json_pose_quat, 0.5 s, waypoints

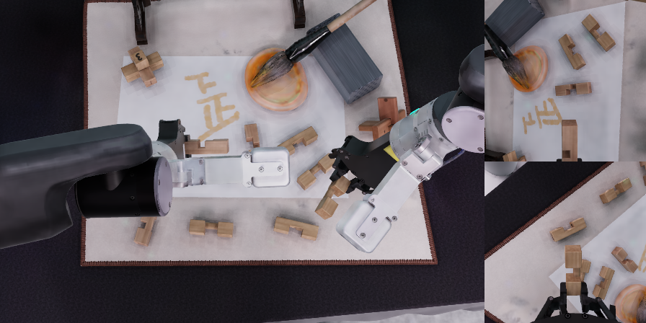R 365 -133 88, -2 41 -91, 61 73 31, 17. L 421 87 80, 46 -13 -88, -89 -1 -46, 17. Camera 143 -5 860, 31 1 -95, -3 -100 -2
{"right": {"position": [0.365, -0.133, 0.088], "rotation": [0.077, -0.313, -0.926, -0.194], "gripper": 0.017}, "left": {"position": [0.421, 0.087, 0.080], "rotation": [0.122, -0.679, 0.691, -0.214], "gripper": 0.017}}

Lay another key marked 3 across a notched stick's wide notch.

{"right": {"position": [0.382, -0.104, 0.116], "rotation": [0.168, -0.457, -0.768, -0.416], "gripper": 0.000}, "left": {"position": [0.400, 0.074, 0.106], "rotation": [0.251, -0.513, 0.680, -0.460], "gripper": 0.000}}
